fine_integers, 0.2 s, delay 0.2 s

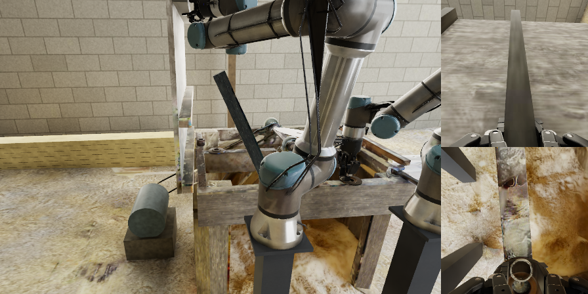R 283 -125 28, 0 0 -100, 100 -8 0, 39. L 540 491 657, 77 64 2, 1 2 -100, 37. Camera -599 475 531, 92 -10 -37, -10 -99 0
28295,-12548,2818,23081,21283,-12,3901,53981,49112,65684,-14400,6850,-6788,3655

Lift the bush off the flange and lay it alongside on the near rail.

28276,-12620,2527,23092,21279,-43,3821,53980,49110,65684,-14399,6851,-6788,18
